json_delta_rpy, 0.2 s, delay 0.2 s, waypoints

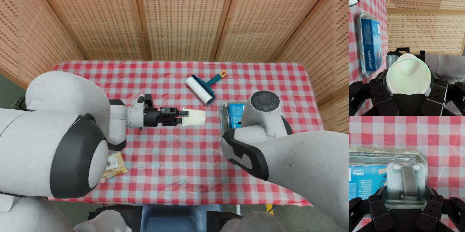R 385 -291 104, 0 -20 -98, -100 -5 1, 64. L 423 -28 184, 5 -100 -1, 1 -1 100, 65. Camera 150 -10 878, 37 3 -93, 6 -100 -1

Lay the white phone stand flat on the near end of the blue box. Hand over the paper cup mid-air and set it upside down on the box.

{"right": {"position": {"x": 9.5, "y": 5.9, "z": -15.8}, "rotation": {"roll": 3.1, "pitch": -0.4, "yaw": 0.2}, "grip": 0.28}, "left": {"position": {"x": -4.4, "y": -0.7, "z": 7.1}, "rotation": {"roll": -0.5, "pitch": -0.6, "yaw": -0.2}}}
